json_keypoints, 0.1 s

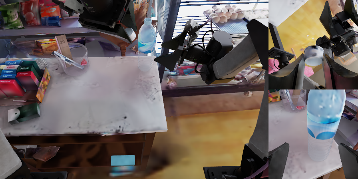R 433 -111 126, 39 92 7, 92 -39 2, 87. L 289 17 300, 34 -31 -89, 80 -41 45, 31. Camera -87 18 546, 62 -3 -78, -3 -100 2
{"right": {"points": [385.5, -221.0, 118.0, 383.4, -89.8, 125.2, 481.7, -132.1, 127.7]}, "left": {"points": [248.1, 53.7, 406.7, 309.2, 6.3, 311.5, 268.6, 27.3, 288.7]}}

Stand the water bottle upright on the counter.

{"right": {"points": [394.0, -222.6, 103.0, 398.1, -91.4, 108.5, 494.2, -137.8, 108.4]}, "left": {"points": [249.1, 50.4, 406.4, 296.4, 13.4, 302.0, 280.2, 21.5, 293.7]}}
